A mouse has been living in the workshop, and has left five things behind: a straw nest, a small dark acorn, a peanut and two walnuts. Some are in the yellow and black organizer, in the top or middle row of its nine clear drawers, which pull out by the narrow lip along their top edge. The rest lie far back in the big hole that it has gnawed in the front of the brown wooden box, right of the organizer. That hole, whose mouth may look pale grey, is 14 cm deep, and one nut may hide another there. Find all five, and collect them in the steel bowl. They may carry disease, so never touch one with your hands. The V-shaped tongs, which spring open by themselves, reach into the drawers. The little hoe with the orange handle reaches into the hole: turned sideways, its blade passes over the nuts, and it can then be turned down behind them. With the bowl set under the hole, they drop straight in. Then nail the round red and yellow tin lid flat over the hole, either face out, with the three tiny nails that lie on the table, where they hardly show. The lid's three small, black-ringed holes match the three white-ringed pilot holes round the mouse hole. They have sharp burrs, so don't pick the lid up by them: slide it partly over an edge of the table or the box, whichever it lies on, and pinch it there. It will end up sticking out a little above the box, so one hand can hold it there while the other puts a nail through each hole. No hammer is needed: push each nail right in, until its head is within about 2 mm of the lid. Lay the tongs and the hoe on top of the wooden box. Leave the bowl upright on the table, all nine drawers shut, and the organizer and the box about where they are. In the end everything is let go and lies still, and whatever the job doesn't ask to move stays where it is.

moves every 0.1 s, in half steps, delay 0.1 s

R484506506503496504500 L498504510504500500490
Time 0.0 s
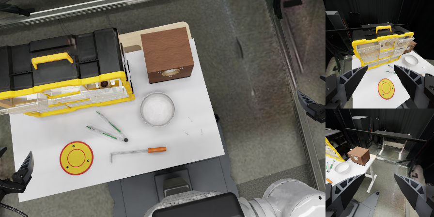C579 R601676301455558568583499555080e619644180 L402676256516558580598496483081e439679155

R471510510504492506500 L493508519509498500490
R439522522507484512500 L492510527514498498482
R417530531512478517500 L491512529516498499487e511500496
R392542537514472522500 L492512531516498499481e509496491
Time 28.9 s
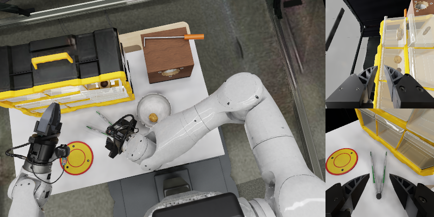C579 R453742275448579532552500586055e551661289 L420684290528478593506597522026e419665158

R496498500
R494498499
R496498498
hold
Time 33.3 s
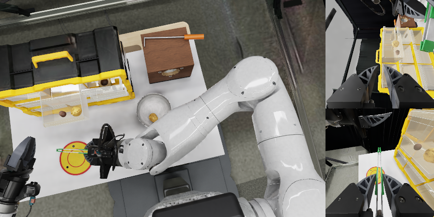C579 R437708254419559501499498600017e553644294 L405681265534495594502600505023e423647145

R490394475527442517490 L465496494492502503500
R512390493541436513490 L486500498
R530388503550430511490 L496502500
R532396517555426510490e537388487
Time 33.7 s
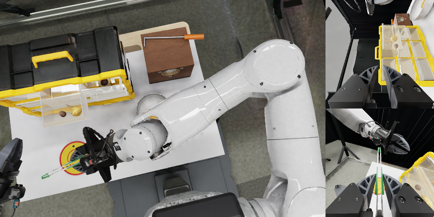C579 R438683247421553470449469581017e556623295 L399680264536500593500600500022e421645147

R526408524557424511490e523408480
R510432529556422513490
R497452530553420514490
R485472531551420513490
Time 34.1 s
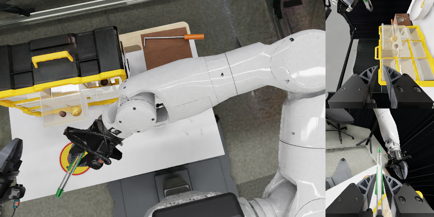C579 R442669249437561452423443529017e557607292 L399680264536500593500600500022e420645147

R477478534551420513490
R475474543558430512490
R473468553562438514490
R473458562576470521490e490458475
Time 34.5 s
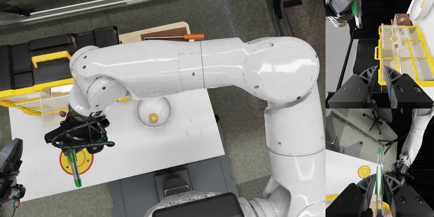C579 R439663258463580452435441452017e546600286 L399680264535500593500600500022e420645147

R473456571589500531490e531440477
R487450560588504533490
R492458563586504529490
R496474551574504526490
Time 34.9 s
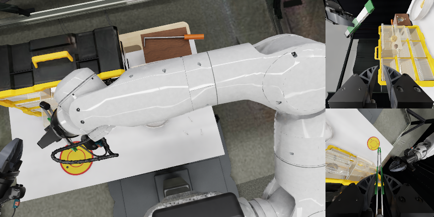C579 R434656271445583503444465425017e547591281 L399680264535500593500600500022e420645147

R499490539563504521490
R502500529552502516490
R503506521543502512490
R503508517528502507490
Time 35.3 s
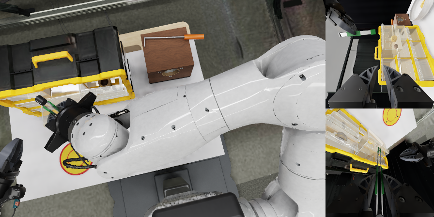C579 R432652280432562540445494417017e547584276 L399680264536500593500600500022e420645147

R503508512518502504490
R501502512510502502490
R502504505
R500500504
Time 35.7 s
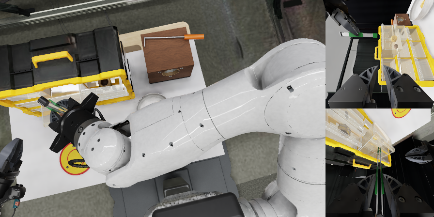C579 R432653281432558545445499416017e545583274 L399680264536500593500600500022e420645147

R500498504
R500498504
R500498504
R500498504
R500498504
R502498505
R500498504
R500498504
R500498504
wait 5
R496508514500500500519
R490516526500500500519
R489544523500500500514
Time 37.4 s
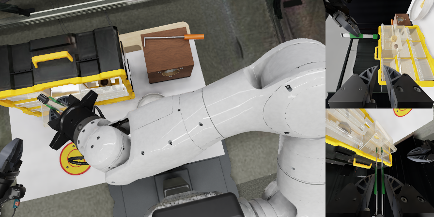C579 R431654284432557545445500417036e544584274 L399680264536500593500600500022e420645147

R490564517
R497574505
R500570500
R501556494
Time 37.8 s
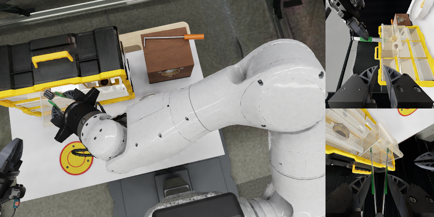C579 R430665287431556546444500417037e540588276 L399680264536500593500600500022e420645147

R501544494
R499534493
R500534496
R500530496
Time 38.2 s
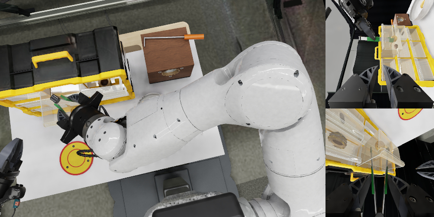C579 R430673287432557546445500417037e536592277 L399680264536500593500600500022e420645147

R500528496
R498518495
R498508495e498512508
R497502496498500499463e503510508
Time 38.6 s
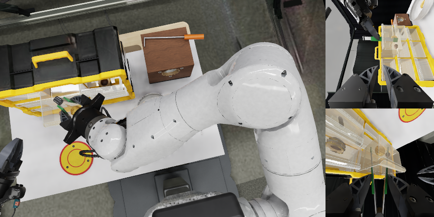C579 R430677287432557546445501417037e535594278 L399680264536500593500600500022e420645147

R499502497497500501463
R501500498499500502472
R501502498500500500472
R501502498498500499472
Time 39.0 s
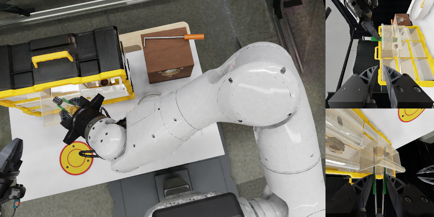C579 R430677287432557546445500417029e535595279 L399680264536500593500600500022e420645147

hold
R499488497
R499476497
R499454497
